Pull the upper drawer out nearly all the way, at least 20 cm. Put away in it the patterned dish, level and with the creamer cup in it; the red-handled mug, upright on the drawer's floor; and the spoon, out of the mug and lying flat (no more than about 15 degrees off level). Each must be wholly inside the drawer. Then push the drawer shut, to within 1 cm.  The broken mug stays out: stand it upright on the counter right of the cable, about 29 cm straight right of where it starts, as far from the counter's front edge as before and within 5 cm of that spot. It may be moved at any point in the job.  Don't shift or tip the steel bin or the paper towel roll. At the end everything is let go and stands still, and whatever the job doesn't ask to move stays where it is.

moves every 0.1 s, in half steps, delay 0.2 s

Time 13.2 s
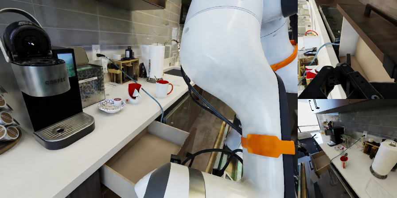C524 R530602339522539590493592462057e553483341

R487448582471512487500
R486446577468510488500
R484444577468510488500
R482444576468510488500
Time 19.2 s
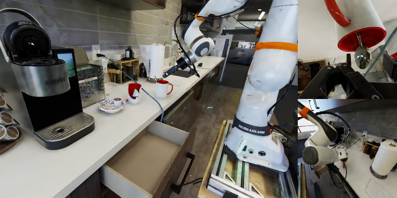C524 R531566488425566505474478406057e604449397

R479490508501494503500
R489494503
R497498497
R503498497
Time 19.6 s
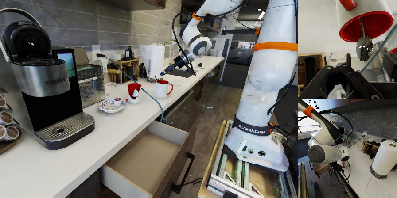C524 R527564491423564503479479405057e601450398

R506498495
R504496495
R502498494
R502498494
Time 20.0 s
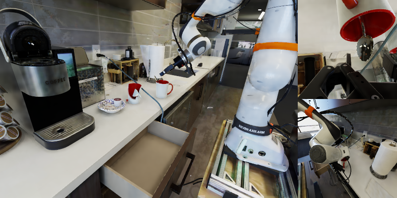C524 R526564491423564503479479405057e600450399

R502498494
R502498494
R502498494
R502498494
R502496494
R501496496
R501496496
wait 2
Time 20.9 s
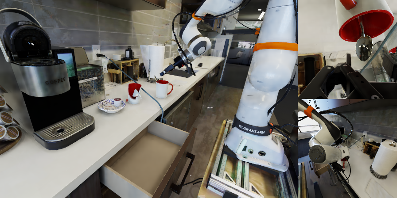C524 R527564491423564503479479405057e601450399

hold
hold
hold
hold
